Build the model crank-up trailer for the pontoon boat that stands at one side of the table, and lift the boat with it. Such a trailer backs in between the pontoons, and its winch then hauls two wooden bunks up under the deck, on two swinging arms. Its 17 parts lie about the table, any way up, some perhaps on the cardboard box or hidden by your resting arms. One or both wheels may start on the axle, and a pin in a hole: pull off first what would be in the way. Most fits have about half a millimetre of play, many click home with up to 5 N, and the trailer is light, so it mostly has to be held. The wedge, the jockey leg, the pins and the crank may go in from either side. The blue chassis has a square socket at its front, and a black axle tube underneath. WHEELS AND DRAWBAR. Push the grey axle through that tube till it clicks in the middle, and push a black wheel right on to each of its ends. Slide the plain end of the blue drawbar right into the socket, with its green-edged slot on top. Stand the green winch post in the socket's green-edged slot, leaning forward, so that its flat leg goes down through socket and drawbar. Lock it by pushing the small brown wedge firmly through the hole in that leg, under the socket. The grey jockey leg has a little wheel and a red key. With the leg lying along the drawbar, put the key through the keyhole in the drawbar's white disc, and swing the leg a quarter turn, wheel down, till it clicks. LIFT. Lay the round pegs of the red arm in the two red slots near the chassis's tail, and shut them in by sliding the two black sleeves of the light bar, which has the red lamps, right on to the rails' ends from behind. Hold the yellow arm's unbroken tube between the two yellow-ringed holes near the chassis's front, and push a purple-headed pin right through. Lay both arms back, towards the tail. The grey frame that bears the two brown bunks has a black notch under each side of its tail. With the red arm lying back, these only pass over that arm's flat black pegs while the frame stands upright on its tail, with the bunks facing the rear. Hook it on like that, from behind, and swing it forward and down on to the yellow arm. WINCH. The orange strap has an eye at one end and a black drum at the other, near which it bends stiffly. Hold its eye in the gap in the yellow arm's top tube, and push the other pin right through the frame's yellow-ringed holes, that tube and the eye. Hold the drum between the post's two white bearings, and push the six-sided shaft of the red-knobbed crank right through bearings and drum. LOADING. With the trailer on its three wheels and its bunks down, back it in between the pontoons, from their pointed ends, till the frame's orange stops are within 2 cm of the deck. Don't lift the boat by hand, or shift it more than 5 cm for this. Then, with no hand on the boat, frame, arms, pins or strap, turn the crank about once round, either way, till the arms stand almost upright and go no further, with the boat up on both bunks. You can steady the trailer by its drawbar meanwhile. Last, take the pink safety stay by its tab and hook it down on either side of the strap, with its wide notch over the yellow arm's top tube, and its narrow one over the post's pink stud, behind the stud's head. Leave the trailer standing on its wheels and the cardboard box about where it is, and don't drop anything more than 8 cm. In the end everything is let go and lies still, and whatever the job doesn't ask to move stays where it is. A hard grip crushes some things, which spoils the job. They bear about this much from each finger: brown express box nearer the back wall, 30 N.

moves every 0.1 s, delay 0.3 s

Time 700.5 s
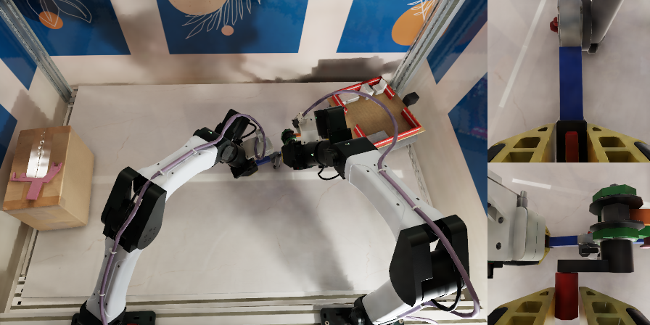C562 R528691358452577542587535536014 L507716364547586519538500408018

R509493504
R510494505
R510495505
R510496506
R509498505
